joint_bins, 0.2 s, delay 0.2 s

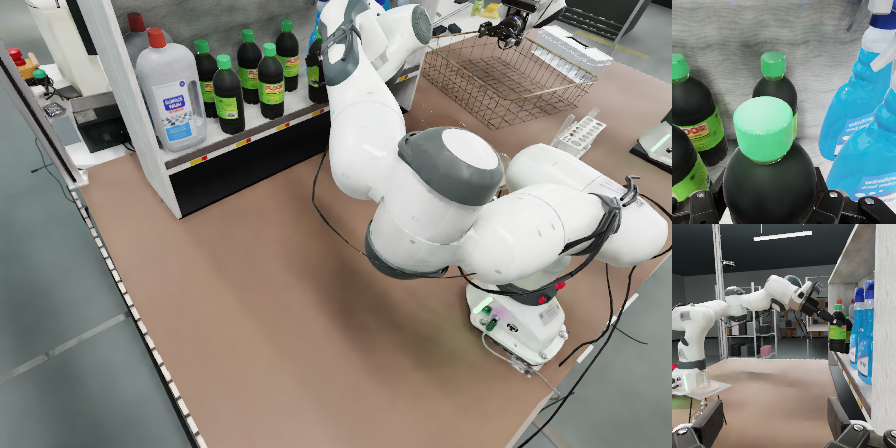R joints 5 35 12 -101 88 97 -136, 566 -99 283, -18 98 0, 98 18 -1, 88. L joints 86 78 -97 -130 127 129 -65, 686 536 316, 85 0 -53, 1 -100 1, 65. Camera -58 1145 768, 47 -47 -75, -63 -77 9

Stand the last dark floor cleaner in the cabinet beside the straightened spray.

128 128 128 128 128 128 128 254 118 130 133 140 131 130 129 72
